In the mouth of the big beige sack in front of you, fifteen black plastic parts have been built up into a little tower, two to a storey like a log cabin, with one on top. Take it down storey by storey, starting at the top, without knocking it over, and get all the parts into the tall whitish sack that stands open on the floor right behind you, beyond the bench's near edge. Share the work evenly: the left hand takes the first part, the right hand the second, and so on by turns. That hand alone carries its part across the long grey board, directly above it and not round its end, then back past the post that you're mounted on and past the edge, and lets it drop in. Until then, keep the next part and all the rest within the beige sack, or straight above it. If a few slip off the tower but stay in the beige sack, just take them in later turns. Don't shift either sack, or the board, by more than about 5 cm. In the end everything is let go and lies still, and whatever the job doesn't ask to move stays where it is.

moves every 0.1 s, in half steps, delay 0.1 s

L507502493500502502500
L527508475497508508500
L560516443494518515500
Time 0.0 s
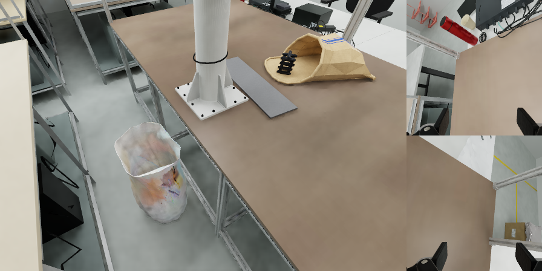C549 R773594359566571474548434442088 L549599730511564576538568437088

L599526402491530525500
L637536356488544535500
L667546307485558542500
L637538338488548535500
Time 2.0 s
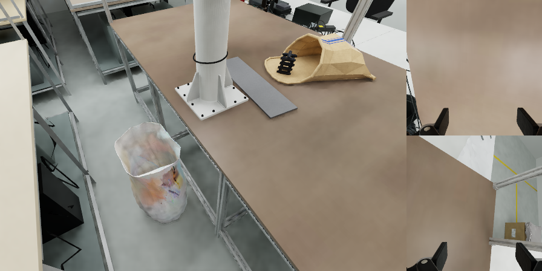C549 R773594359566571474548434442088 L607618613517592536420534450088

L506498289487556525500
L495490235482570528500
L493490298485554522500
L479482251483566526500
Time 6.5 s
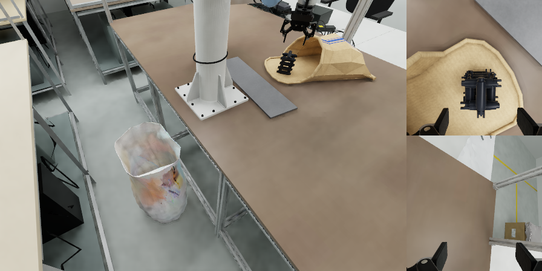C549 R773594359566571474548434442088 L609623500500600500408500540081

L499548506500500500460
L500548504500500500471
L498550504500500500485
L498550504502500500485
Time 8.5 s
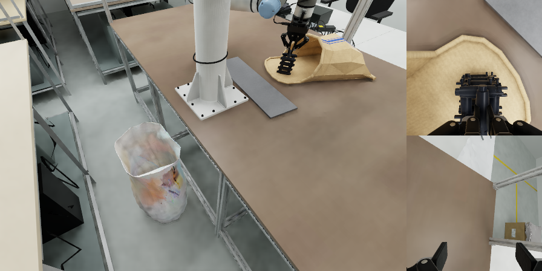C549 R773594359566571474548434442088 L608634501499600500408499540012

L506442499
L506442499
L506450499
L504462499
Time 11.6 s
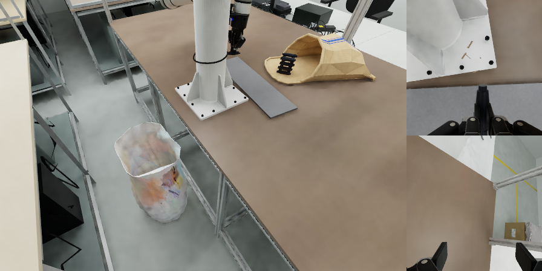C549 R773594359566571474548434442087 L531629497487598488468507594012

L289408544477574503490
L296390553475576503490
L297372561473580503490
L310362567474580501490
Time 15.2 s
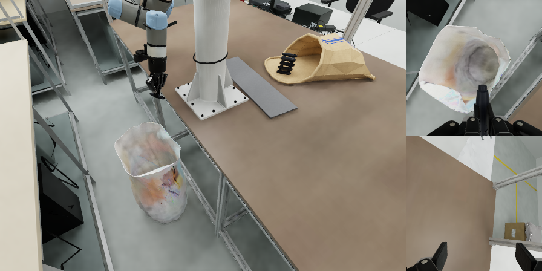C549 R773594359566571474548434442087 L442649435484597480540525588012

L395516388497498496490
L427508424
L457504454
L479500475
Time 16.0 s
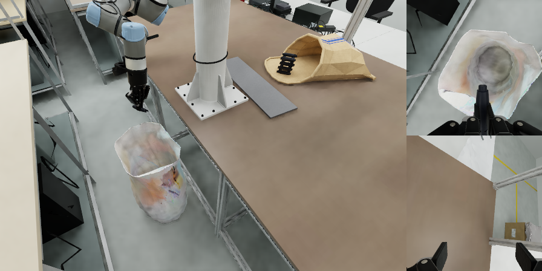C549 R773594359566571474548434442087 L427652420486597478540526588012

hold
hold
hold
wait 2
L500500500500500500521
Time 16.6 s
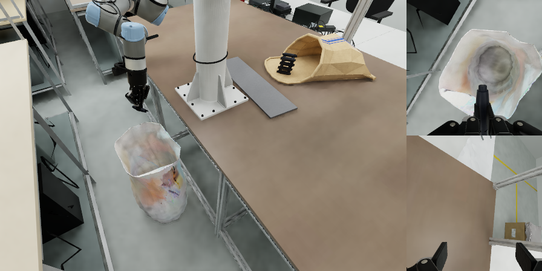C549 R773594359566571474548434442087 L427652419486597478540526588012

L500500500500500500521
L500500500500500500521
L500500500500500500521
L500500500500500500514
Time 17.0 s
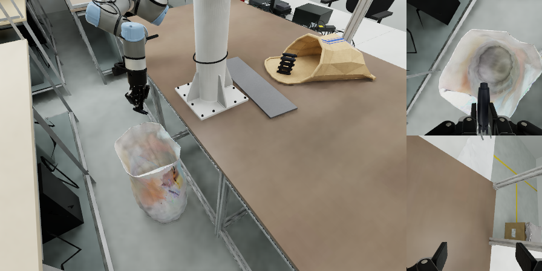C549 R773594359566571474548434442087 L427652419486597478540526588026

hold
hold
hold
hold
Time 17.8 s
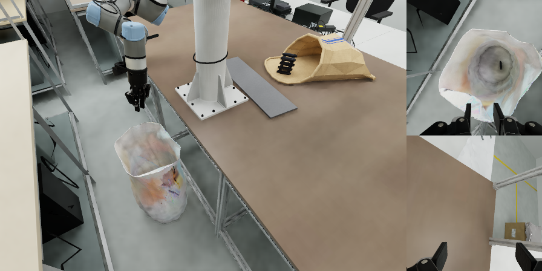C549 R773594359566571474548434442087 L428651420486597478540526588033

L655464664504526499500
L682442708504532499500
L646448671504526500500
L653426698504528500500
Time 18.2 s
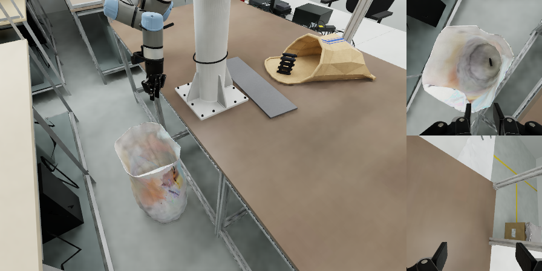C549 R773594359566571474548434442087 L444648437485597481548524584033

L652404721502530500500
L621418680502524500500
L621392707500528500500
L614370720500530502500
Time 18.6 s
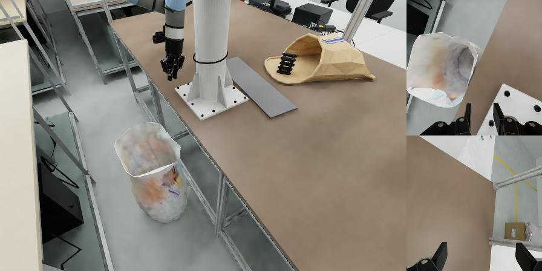C549 R773594359566571474548434442087 L462638460483597484558523578033

L587392676500524502500
L579374689498524502500
L566364686498524502500
L556358684496524501500
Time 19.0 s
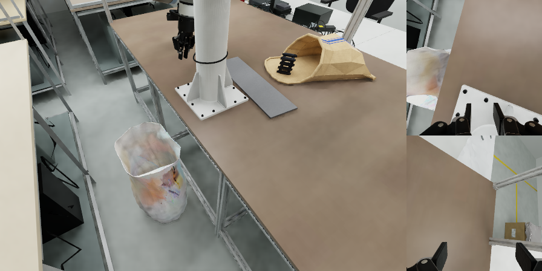C549 R773594359566571474548434442087 L474624483480597485566524571033

L544364667496522501500
L530392629498516500500
L518426585498512500500
L508456549500506500500
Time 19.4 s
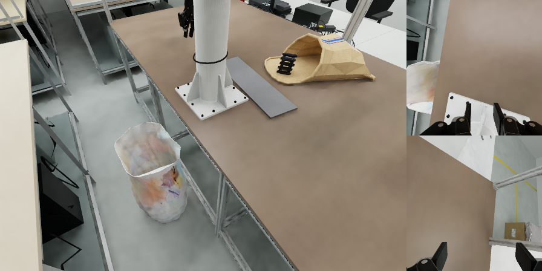C549 R773594359566571474548434442087 L480609503479597486572526565033

L505478527
L502490514
L501496508
L500498504
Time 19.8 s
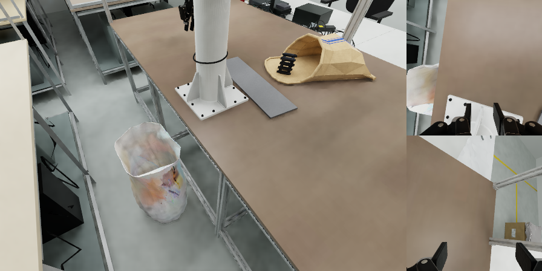C549 R773594359566571474548434442087 L480605507478597486573526563033

hold
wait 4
R496502516498496502500
R481510558495488507500
R454524623488472517500
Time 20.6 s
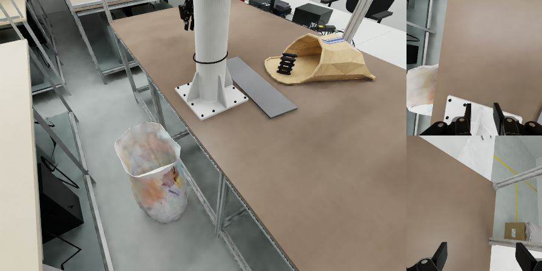C549 R773594359566571474548434443087 L480605508478597486573525563033

R416538703481454526500
R369552776473434537500
R384544735476444531500
R339554776471430537500
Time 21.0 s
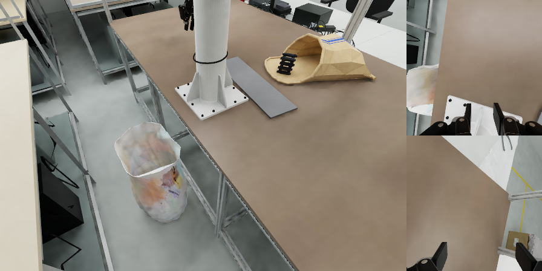C549 R764598380562575479563436456087 L480605508478597486573526563033

R372540706478448528500
R315550751473430535500
R351538691480446528500
R283548739475426537500
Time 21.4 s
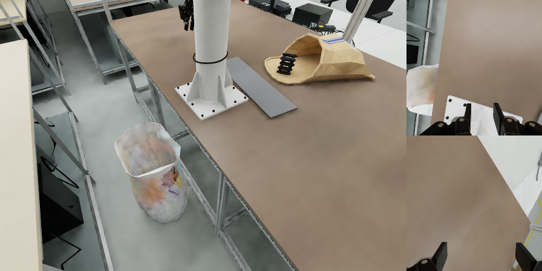C549 R747604408556582486579442481087 L480605508478597486573526563033

R326536684482442530500
R250542725477424537500
R301530671482440530500
R225532699477422537500
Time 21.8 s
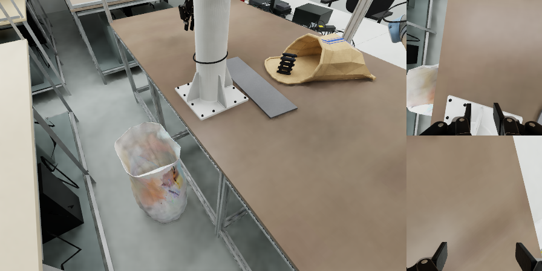C549 R724609434547588493588454509087 L480605508478597486573526563033

R284522648482438528500
R211520669479420538500
R275512625486438529500
R209508635483422536500
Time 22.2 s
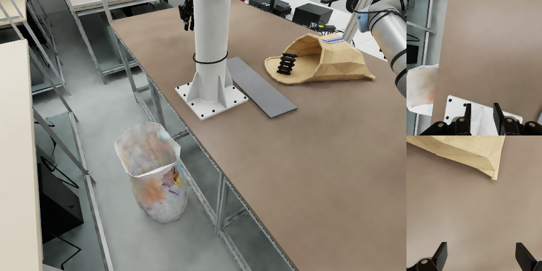C549 R695613454536593497587468538087 L480605508478597486573526563033

R276502599488440529500
R219496600488426535500
R285494572491444527500
R241484570490434531500
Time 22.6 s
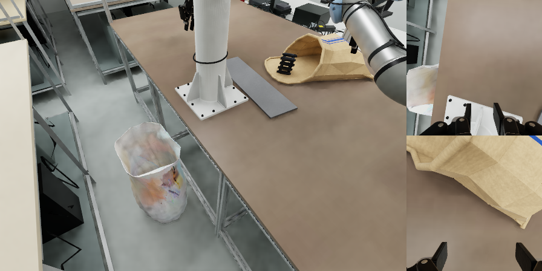C549 R664614468523597500576482563087 L480605508478597486573526563033

R222476560490428535500
R275478544493442527500
R274472534495442528500
R304472524495448526500
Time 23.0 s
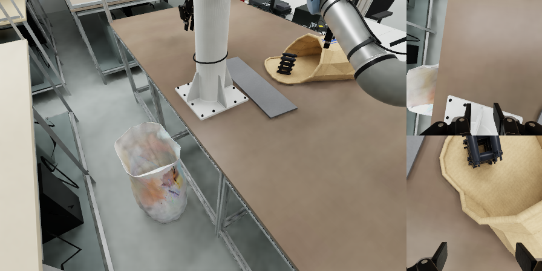C549 R634612476510599500558494581087 L480605508478597486573526563033

R339474516497458522500
R388480510498470516500
R431486505499482510500
R463492503500490504500
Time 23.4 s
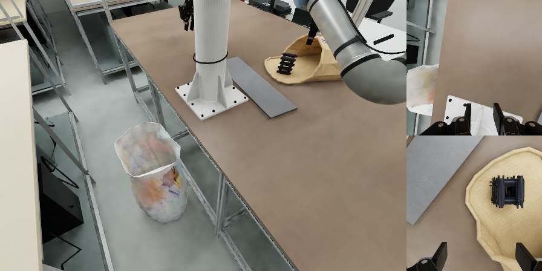C549 R615609478501600500543499591087 L480605508478597486573526563033

R482496502
R490498501
R494498501
R496498501
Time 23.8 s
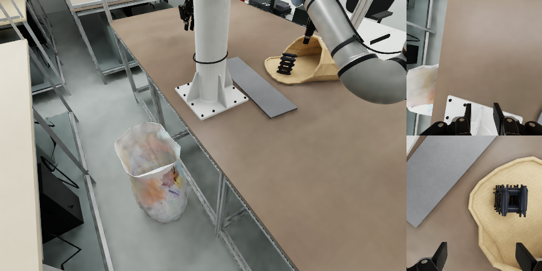C549 R612608478500600500540500592087 L480605508478597486573526563033

hold
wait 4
R499522524
R488572577
R476620624
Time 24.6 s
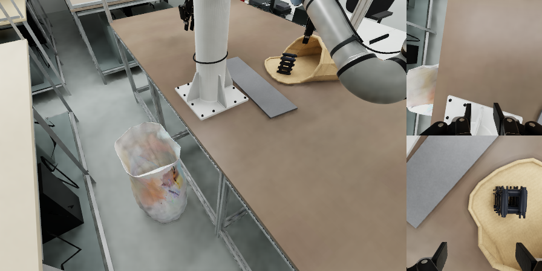C549 R611609479500600500539500592087 L480605508478597486573526563033

R471632635
R474608608
R481572570
R489542537
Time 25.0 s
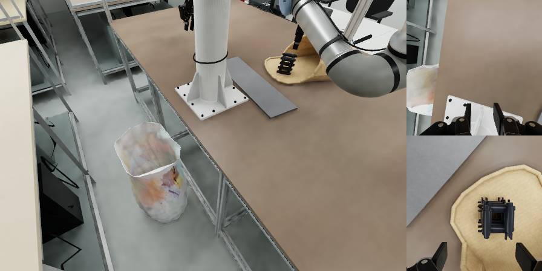C549 R608622493500600500539500592087 L480605508478597486573526563033

R496520518
R497510508
R500506504
hold
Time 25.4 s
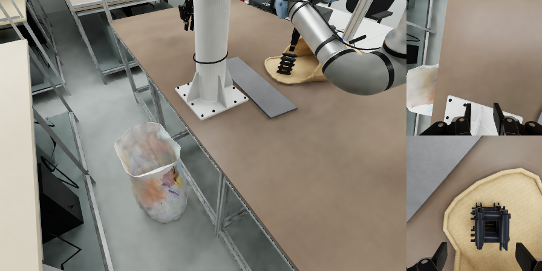C549 R607626496500600500539500592087 L480605508478597486573526563033

hold
hold
hold
hold
R500510498500500500460
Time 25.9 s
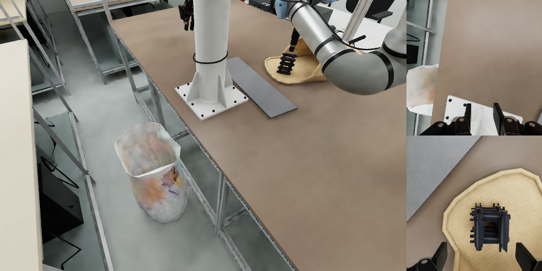C549 R607626497500600500539500592087 L480605508478597486573526563033

R500522498500500500460
R500534498500500500460
R500540496
R500544496500502500460
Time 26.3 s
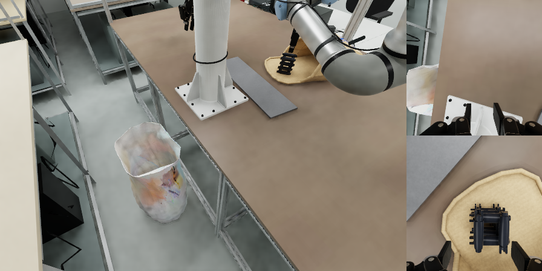C549 R607628497500600500539500592071 L480605508478597486573526563033

R500546498500502500470
R500548498500502500485
R500548498500500500485
R500544496498500500490
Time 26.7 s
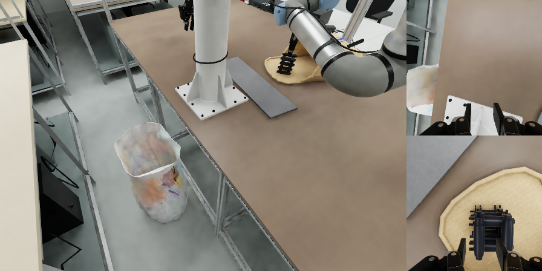C549 R607633497500600500540500592039 L480605508478597486573526563033

R500540496
R502532496
R502524496
R502516496500500500496
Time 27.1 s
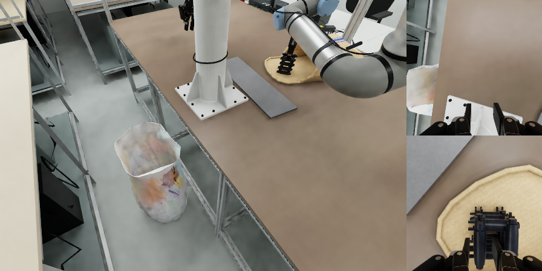C549 R607637497500600500540500592033 L480605508478597486573526563033

R502512496500500500495
R500508498500500500467
R500506498500500500467
R500504498500500500470
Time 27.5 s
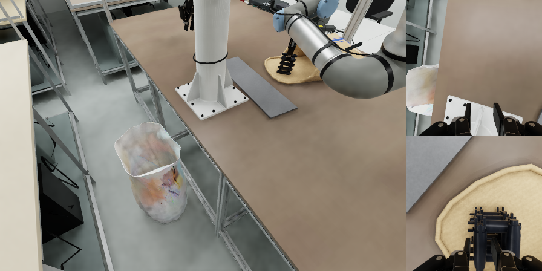C549 R607639497500600500540500592030 L480605508478597486573526563033

R500502498500500500472
R500494498500500500481
R500486498500500500489
R500474498500500500489
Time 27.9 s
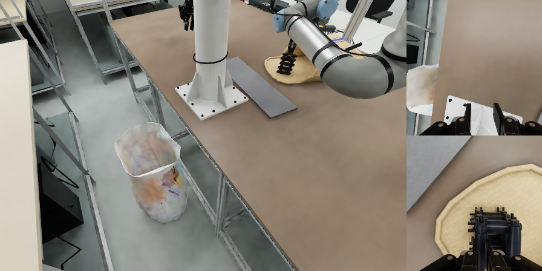C549 R607639497500600500540500592012 L480605508478597486573526563033

R500462498500500500489
R502454500
R504448502
R501444504
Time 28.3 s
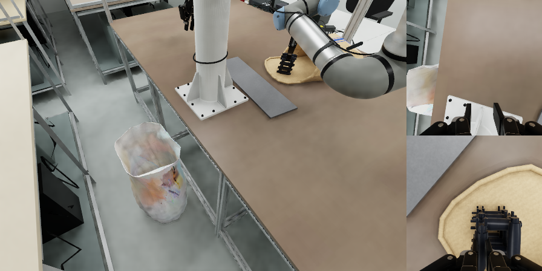C549 R607636496500600500540500592012 L480605508478597486573526563033

R501444504
R501452504
R501464504
R501476504
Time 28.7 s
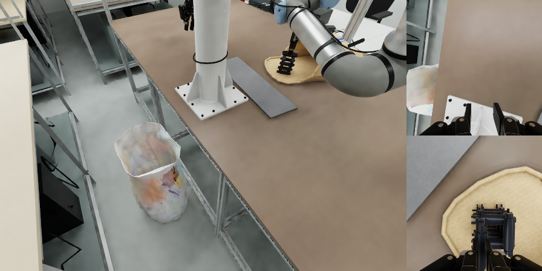C549 R607631496500600500540500592012 L480605508478597486573526563033

R501484504
R501488504
R501492504
R502494502
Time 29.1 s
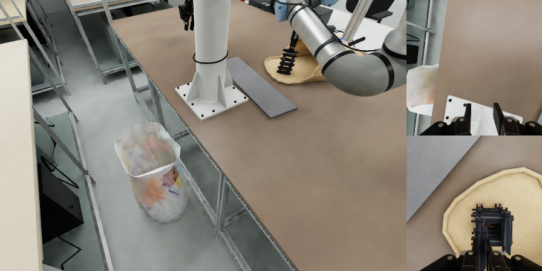C549 R607629496500600500540500592012 L480605508478597486573526563033

hold
hold
hold
hold
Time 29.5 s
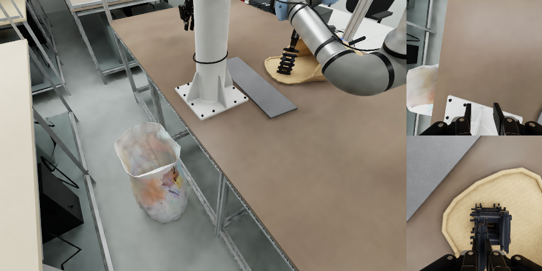C549 R607628496500600500540500592012 L480605508478597486573526563033

hold
R487508490498496500490
R454524462498482500490
R405544418496464500490
R348560360494440501490
R301564304494416501490
R332550332496428501490
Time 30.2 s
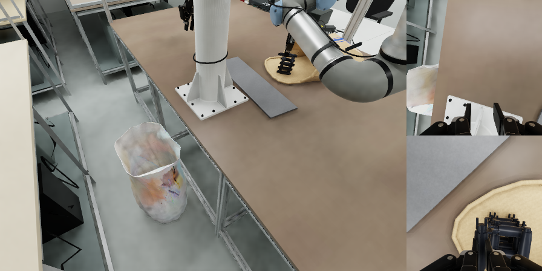C549 R598632488500600499527501596012 L480605508478597486573526563033

R312536295496414503490
R364520344498436502490
R343502303498418504490
R331476269499402506490
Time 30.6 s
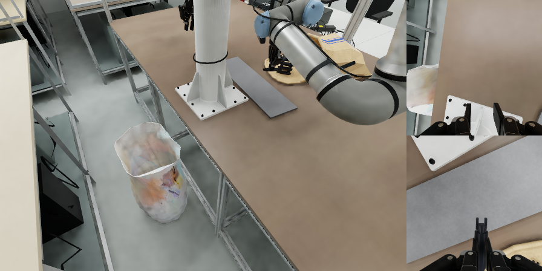C549 R576637466500600497495503600012 L480605508478597486573526563033

R363474308500416504490
R362446283503404506490
R374418279505396509490
R405428323505416507490
